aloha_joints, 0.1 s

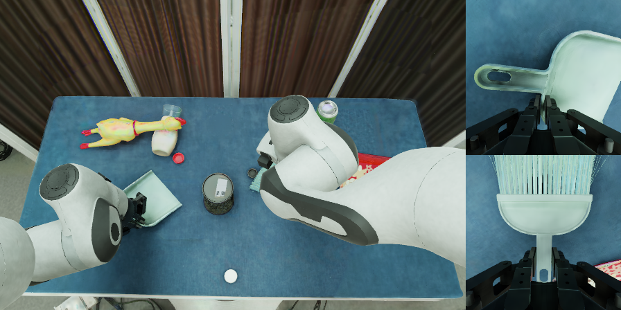R joints -29 21 40 -132 -35 131 -66, 464 -191 69, -14 -25 -96, 86 -51 0, 19. L joints 14 5 -17 -160 -20 164 -85, 365 231 37, -2 -12 -99, 84 -54 5, 6. Camera 221 -31 873, 38 3 -93, 4 -100 -1
[0.248, 0.095, -0.293, -2.799, -0.348, 2.863, -1.488, 0.07, -0.508, 0.364, 0.700, -2.309, -0.616, 2.287, -1.158, 0.23]

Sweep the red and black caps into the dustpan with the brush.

[0.248, 0.095, -0.293, -2.799, -0.348, 2.863, -1.488, 0.00, -0.451, 0.437, 0.690, -2.213, -0.664, 2.242, -1.187, 0.00]
